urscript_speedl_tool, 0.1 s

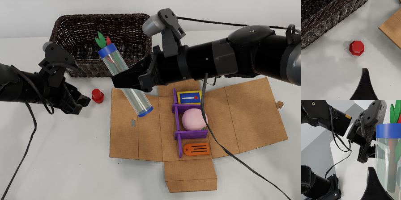R -68 379 271, -93 38 4, 27 59 76, 32. L -196 506 311, 37 85 37, 76 -5 -65, 42. Camera 625, -4 86 50, 100 5 0

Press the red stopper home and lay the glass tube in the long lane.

speedl(in_tool([0.000, 0.000, 0.000, 0.00, 0.00, 0.00]), a=5) # right
rq_move(202) # right
speedl(in_tool([-0.002, -0.027, 0.046, -0.02, -0.05, 0.07]), a=5) # left
rq_move(147) # left
